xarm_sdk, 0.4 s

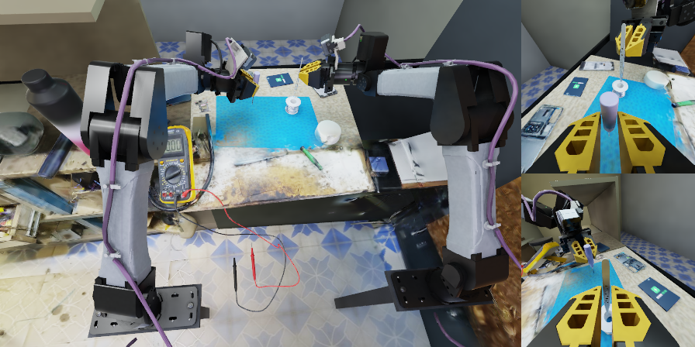R 567 -79 135, 26 95 -16, 95 -28 -13, 8. L 551 64 113, 32 -86 -40, -93 -36 2, 17. Camera -28 101 584, 51 -6 -86, -7 -100 3
right.set_servo_cartesian([566.5, -79.0, 135.1, -141.3, -78.2, 35.3])
right.set_gripper_position(71)
left.set_servo_cartesian([551.3, 64.0, 112.6, 177.6, -66.7, -66.8])
left.set_gripper_position(151)

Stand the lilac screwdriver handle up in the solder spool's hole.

right.set_servo_cartesian([569.0, -78.0, 129.0, -141.8, -77.7, 35.7])
right.set_gripper_position(15)
left.set_servo_cartesian([550.6, 62.5, 114.1, 177.6, -66.7, -66.9])
left.set_gripper_position(104)
